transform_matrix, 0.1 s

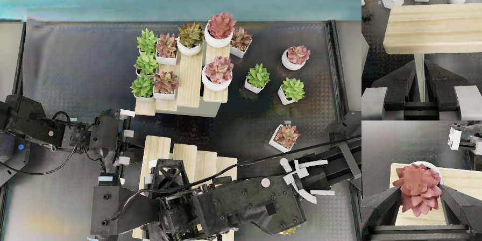R -152 62 243, 0 41 -91, 100 1 0, 42. L -29 64 121, -8 -92 -39, -100 9 0, 7. Camera -166 21 811, 29 -2 -96, 1 -100 2
right matrix: -0.012 1.000 -0.001 -0.152 0.914 0.012 0.406 0.062 0.406 0.004 -0.914 0.243; gripper: 0.042
left matrix: -0.040 -0.996 -0.084 -0.029 -0.384 0.093 -0.919 0.064 0.922 -0.005 -0.386 0.121; gripper: 0.007

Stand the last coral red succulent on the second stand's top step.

right matrix: -0.020 1.000 0.001 -0.152 0.915 0.018 0.404 0.060 0.404 0.009 -0.915 0.242; gripper: 0.000
left matrix: -0.040 -0.996 -0.084 -0.029 -0.385 0.093 -0.918 0.064 0.922 -0.004 -0.387 0.121; gripper: 0.000
